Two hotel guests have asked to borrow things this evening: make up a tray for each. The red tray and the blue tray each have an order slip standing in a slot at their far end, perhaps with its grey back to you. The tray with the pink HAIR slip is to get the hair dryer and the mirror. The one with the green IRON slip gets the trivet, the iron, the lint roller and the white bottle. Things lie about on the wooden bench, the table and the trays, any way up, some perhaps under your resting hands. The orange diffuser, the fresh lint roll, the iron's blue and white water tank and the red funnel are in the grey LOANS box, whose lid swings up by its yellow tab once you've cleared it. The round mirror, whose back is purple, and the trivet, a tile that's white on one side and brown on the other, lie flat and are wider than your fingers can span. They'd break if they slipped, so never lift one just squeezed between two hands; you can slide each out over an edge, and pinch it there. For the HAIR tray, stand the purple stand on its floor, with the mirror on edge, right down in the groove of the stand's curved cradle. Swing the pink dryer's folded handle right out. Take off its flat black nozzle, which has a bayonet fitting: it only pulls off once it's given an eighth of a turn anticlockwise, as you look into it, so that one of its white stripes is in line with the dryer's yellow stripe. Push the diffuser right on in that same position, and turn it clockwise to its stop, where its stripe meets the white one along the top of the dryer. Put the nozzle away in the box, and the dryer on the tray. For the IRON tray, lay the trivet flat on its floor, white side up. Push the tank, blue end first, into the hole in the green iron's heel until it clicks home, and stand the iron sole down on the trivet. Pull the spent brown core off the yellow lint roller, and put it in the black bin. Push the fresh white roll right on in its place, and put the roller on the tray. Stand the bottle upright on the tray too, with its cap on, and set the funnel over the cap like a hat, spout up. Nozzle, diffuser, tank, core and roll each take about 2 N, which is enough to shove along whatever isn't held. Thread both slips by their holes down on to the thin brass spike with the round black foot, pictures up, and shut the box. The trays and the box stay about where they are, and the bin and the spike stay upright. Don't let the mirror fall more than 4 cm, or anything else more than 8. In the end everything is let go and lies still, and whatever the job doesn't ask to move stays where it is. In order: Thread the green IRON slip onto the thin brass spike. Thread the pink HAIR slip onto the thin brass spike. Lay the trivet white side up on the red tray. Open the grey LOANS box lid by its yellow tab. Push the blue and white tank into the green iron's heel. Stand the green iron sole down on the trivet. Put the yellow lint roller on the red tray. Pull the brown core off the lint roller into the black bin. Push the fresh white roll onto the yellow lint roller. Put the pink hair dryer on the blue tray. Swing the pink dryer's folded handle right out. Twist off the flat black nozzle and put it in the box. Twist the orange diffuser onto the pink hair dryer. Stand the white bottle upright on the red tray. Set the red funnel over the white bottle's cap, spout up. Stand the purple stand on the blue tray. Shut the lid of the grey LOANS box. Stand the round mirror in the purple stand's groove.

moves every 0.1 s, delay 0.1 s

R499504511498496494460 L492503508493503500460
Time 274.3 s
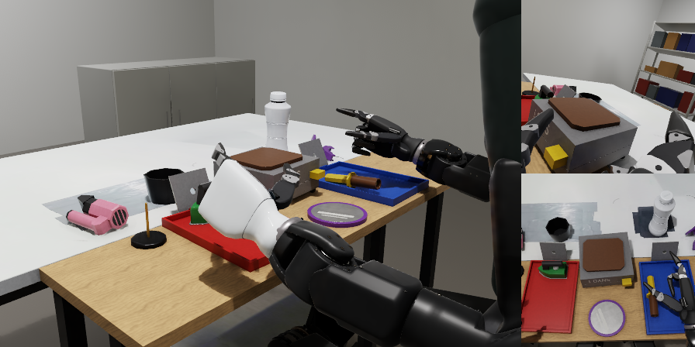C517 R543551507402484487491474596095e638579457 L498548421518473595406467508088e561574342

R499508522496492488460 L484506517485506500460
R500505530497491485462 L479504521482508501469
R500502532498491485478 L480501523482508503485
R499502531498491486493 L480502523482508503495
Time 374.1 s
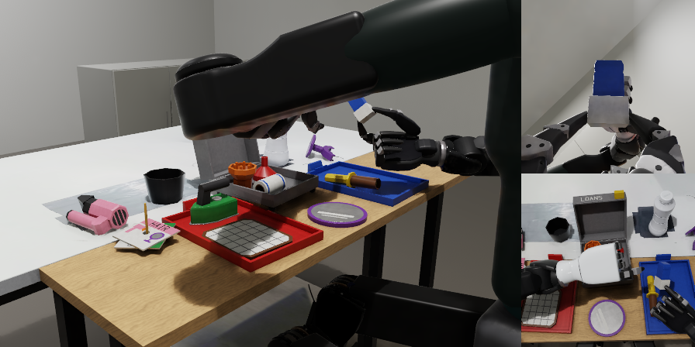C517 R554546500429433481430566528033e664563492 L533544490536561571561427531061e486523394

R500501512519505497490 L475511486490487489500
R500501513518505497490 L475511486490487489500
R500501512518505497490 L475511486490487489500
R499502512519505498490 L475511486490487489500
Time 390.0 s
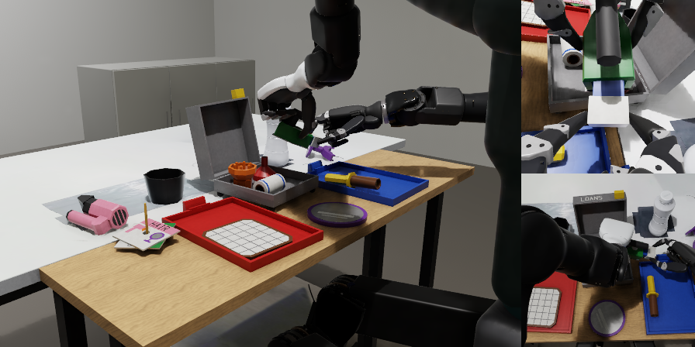C517 R529563520424550458443480580033e640546517 L517556508509594533439479577046e526470444

R492494490e494494505 L502500501
R491493487499498502490e492493505 L503501501
R492492489500497502490 L504500501
R494492490500497502490 L505500502
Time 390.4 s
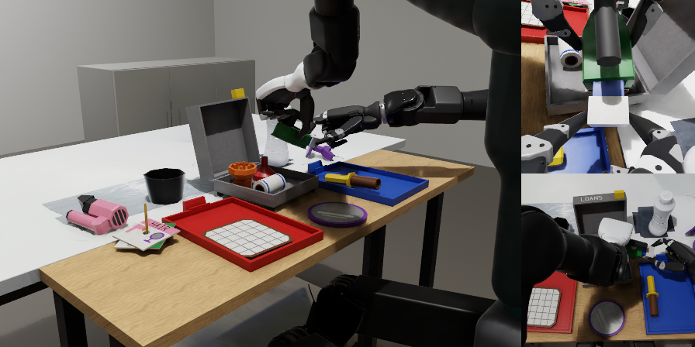C517 R528564520424550459444481580033e640544518 L516556508508594533439478576046e526470444

R500500500500500500490 L506500502
L506500502
R500500498 L506500502
R500500497 L505501501
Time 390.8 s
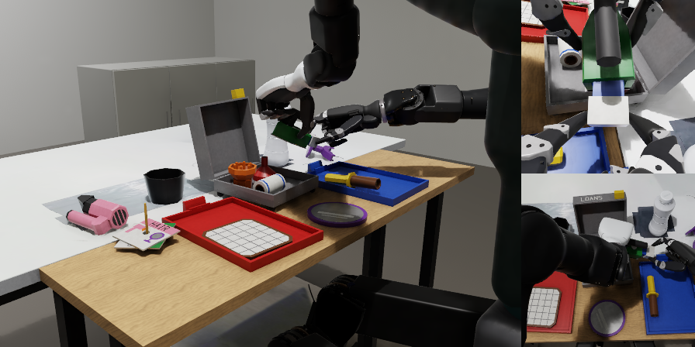C517 R528563520424550459444480580033e640543519 L516556508508594533439478576046e526470444

R499500497 L505501501
R499500497 L505501501
R499500497 L505501501
R499498496 L504501501
R499496494499498500490 L504501501
R497495492 L504501500
R494494491 L504501500
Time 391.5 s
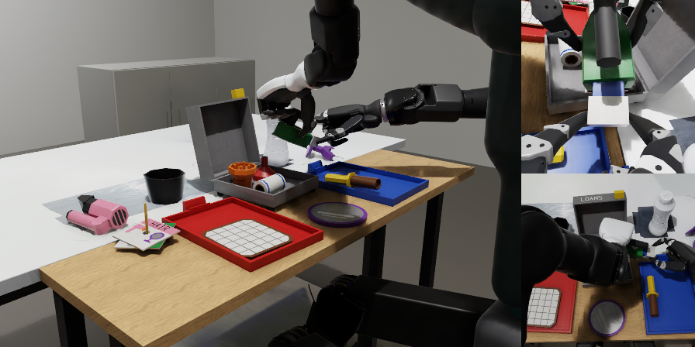C517 R529563520424551459444481580033e640543519 L517556509508594533439478576046e526470444

R494494492e495492505 L503501500
R493493490e494491506 L503501500
R500500500500500500490 L505501501
R500500500 L505500501
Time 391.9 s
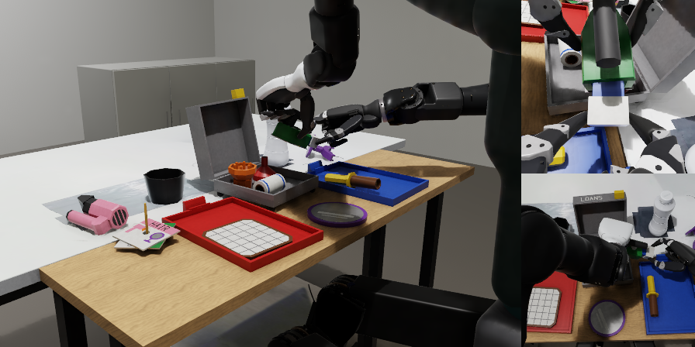C517 R528564520425552459444482581033e639541521 L516556508508594533439479576046e526470444

R500500498 L505500501
R501500498 L504500501
R501500498 L504501501
R501500498 L504501501
R500500497 L503501500
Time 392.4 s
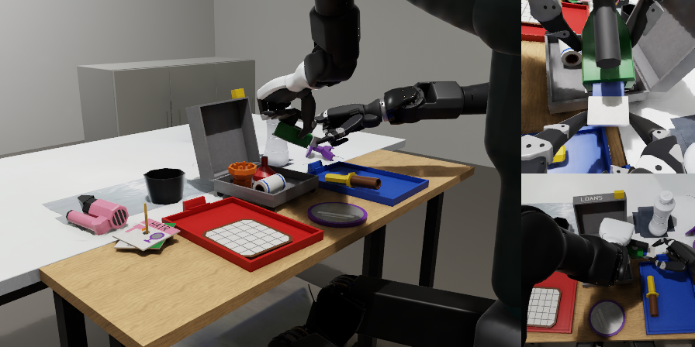C517 R529563520425552459444482581033e640540521 L517556508509594533439479576046e526470444

R500500497 L502501500
R500500497
R499500497
R499499495
R499496494500498502490
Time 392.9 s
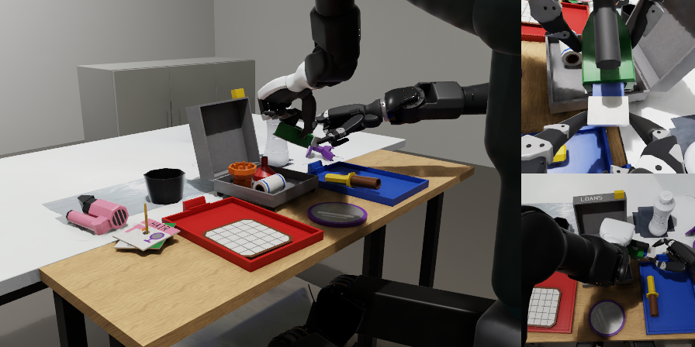C517 R529563520425552459444482581033e640541521 L517556509509594533439479577046e526470444

R497496492
R494495491
R494495492e495491506
R493494490e493489507
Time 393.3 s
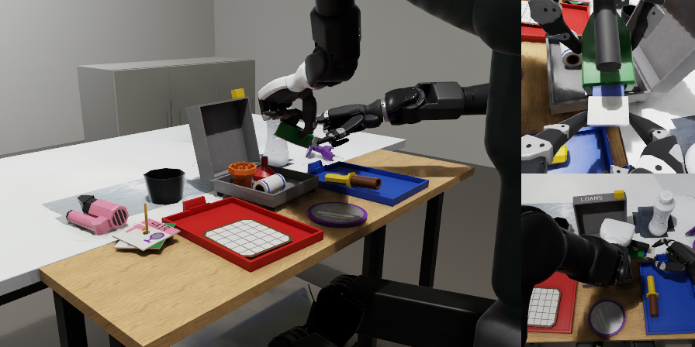C517 R529564519424551459444482581033e640540521 L517556508509594533440479577046e526470444

R492491490 L501499501
R492490492 L502498502
R500500500500500500490 L502498502
R500500500 L503499502
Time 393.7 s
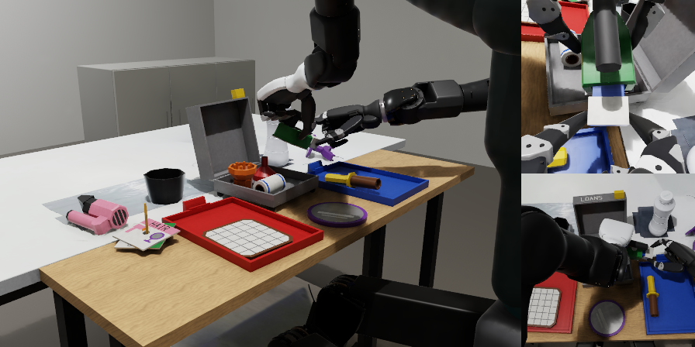C517 R528564519425552460444482581033e639538522 L517556508508594532439479577046e526470444

R499499499 L503499502
R499499498 L502499502
R499499498 L502498502
R499497497500498501490 L502499502
R500495496500497501490 L502499502
R497494495 L502499501
R495494493
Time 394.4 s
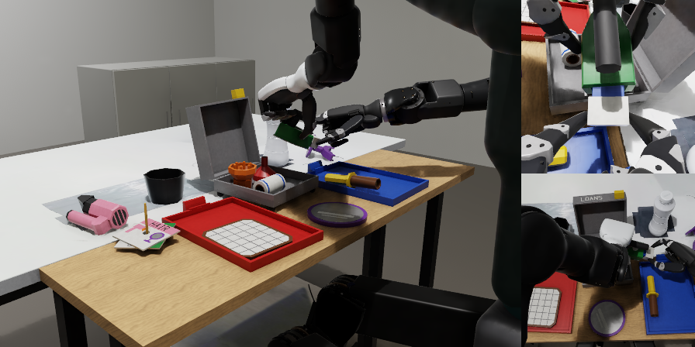C517 R529564519425552460444482581033e639537523 L518556508509594533440479577046e526470444

R493493492e492489506
R492493491e491487507
R493491492 L500498502
R500500500500500500490 L502498502
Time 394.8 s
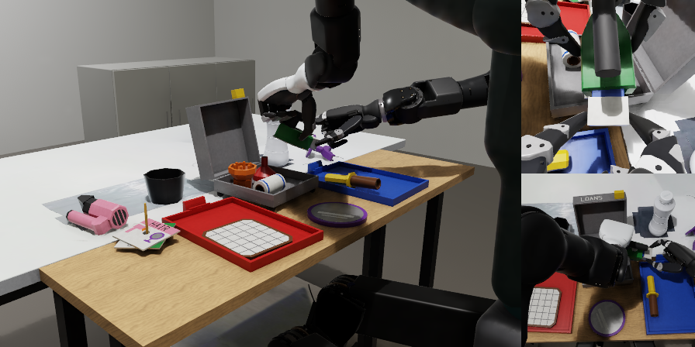C517 R528564518425553460444482581033e638535524 L517557508509594532440479577046e526470444

R500500500 L502498502
R500499499 L502498502
R501499499 L502498502
R502499499 L501498502
R502499499 L501498502
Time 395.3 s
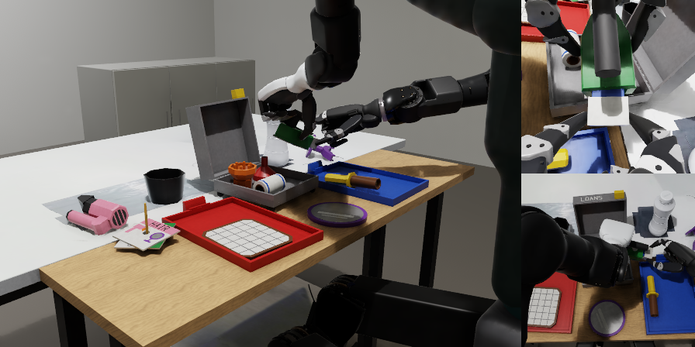C517 R528564518425553460444482581033e638534524 L518556508509594532440479577046e526470444

R502500499 L500498501
R502500499
R503500499
R502500499
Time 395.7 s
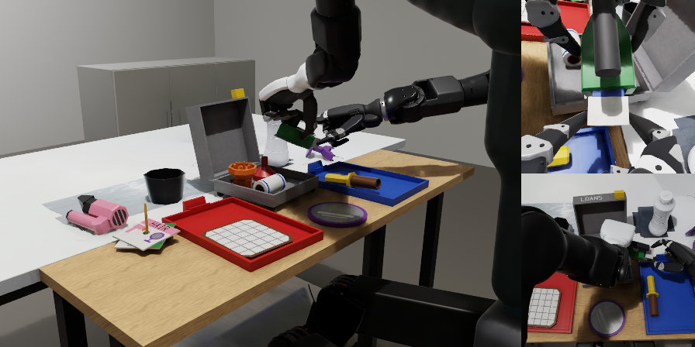C517 R529564519425553460444482581033e639534525 L518556508510594533440479577046e526470444

L498499500
L498500500
L498500500
R499498496 L498500499
R497495494500498500490 L498500499
R495495493 L498500500
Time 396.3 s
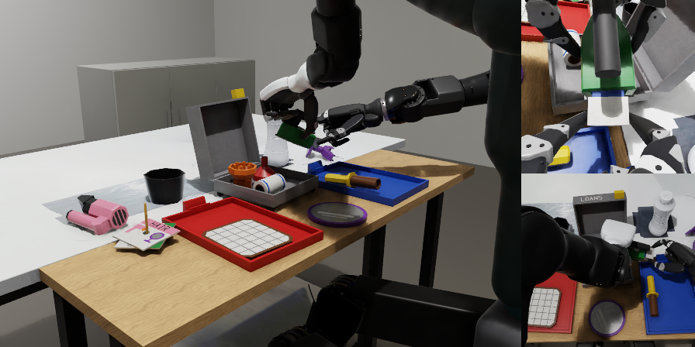C517 R529563519425553460444482581033e639534525 L519556508510594533440480577046e526470444

R494495492 L498500500
R493494491e491487506 L498499500
R494495492e492487506
R495491494
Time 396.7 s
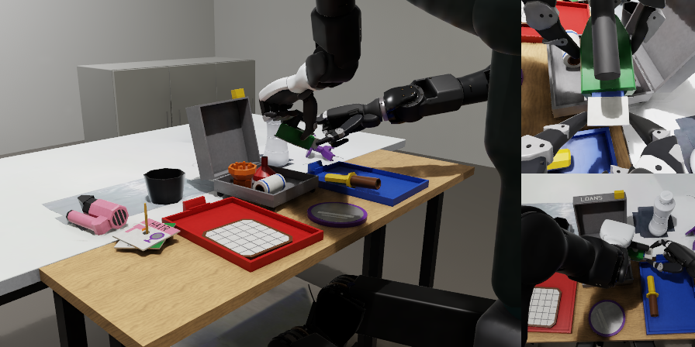C517 R528564518426554460444483581033e638532525 L518557508509594532440480577047e526470444

R496492495 L501499502
R496493494 L501499502
R497494493
R497494493
R497494493
R497494494
R495494494500498503490
R492494494499497503490
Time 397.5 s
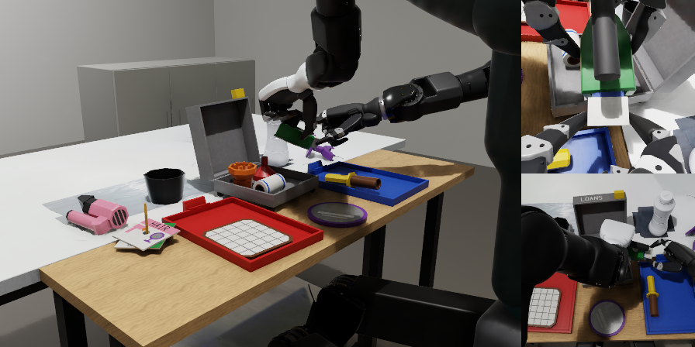C517 R528563518426554460444483581033e637530526 L518556508509594532440479577047e526470444

R491493492499497503490
R491494491
R493494491e491491504
R494494492e492491504 L502500501
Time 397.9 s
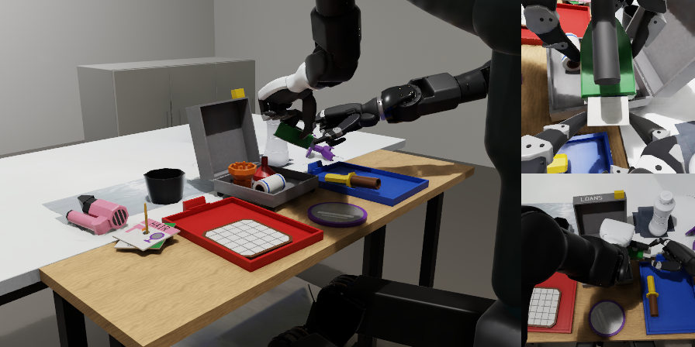C517 R527563518425553459444483581033e636530526 L517556508508594532440479577047e526470444

R494491494 L503500502
R495493493 L504499502
R496493493 L504500502
R496493493 L504500502
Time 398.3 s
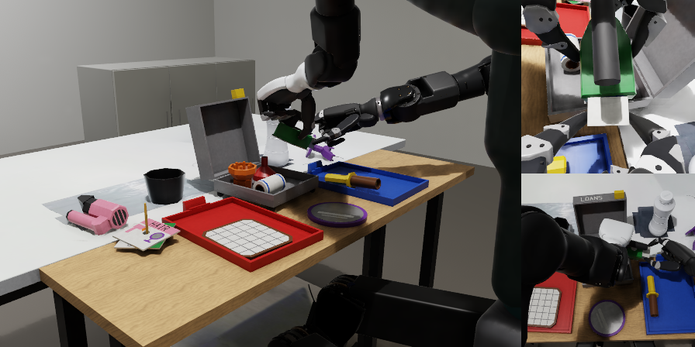C517 R526563517426553460444482581033e635528527 L517556508508594532440479577047e526470444

R496494493 L504500502
R496493493 L504500502
R495493493500497502490 L504500502
R493493493500495502490 L504500502
R491492492500495502490 L505500502
R490491490500496502490 L505500502
R491491489500497502490e490492503 L505501501
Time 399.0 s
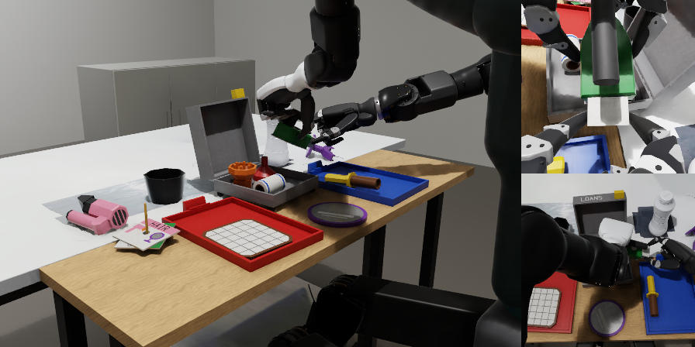C517 R526563518427553458442483580033e634528527 L516556508508594532439479577047e526470444

R493492490500497502490e492492503 L507501501
R494491491501497502490 L508500502
R495491491500498503490 L508500503
R495491492500498503490 L508500503
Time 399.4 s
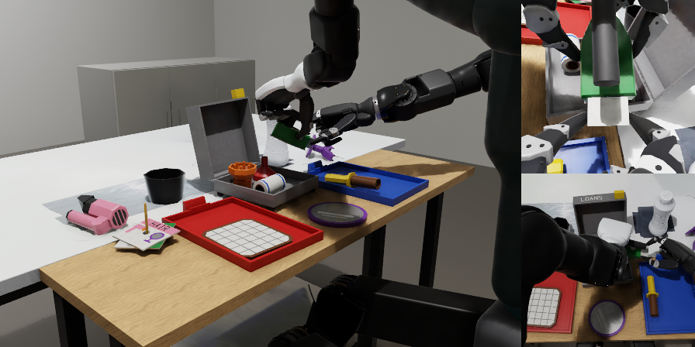C517 R525563517427554458441482579033e633526528 L516556507507595532439479576047e526470444

R495491492499497502490 L508500503
R495492492499497502490 L508500503
R495491491499498503490 L508500503
R495491491500498503490 L508500503
